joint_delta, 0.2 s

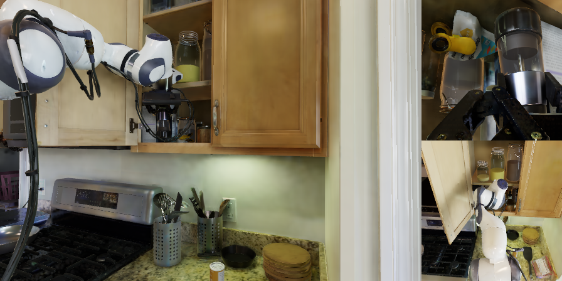R joints 8 27 -3 -60 28 128 -35, 824 158 620, 62 40 -67, -54 84 0, 47. Camera 18 -440 512, 91 42 1, 42 -91 1

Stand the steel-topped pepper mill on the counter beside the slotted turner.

R513399485349487561517460
